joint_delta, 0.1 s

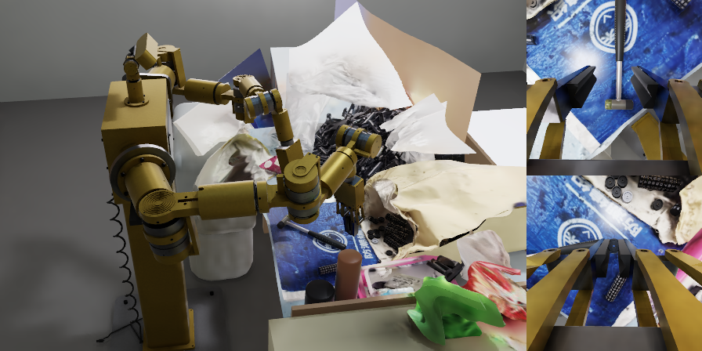R joints 7 68 9 -52 85 91 8, 563 -216 104, 18 13 -97, 60 -80 0, 11. L joints -6 112 -8 -46 -79 86 -41, 441 -72 98, 22 -20 -95, -67 -74 0, 48. Camera 111 -1490 1211, 11 82 -56, 99 -14 0

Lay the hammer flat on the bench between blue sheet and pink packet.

R501480515515524506334494 L474530578580409446549501
